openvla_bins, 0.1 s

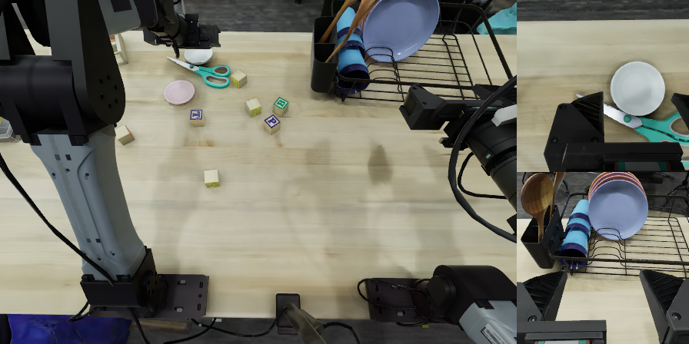R 304 -134 395, 0 -78 63, 100 0 0, 92. L -178 -342 659, 5 -27 96, 100 4 -4, 89. Camera 526, 0 -41 -91

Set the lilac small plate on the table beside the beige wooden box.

128 128 128 128 128 128 253 129 127 130 128 128 128 245
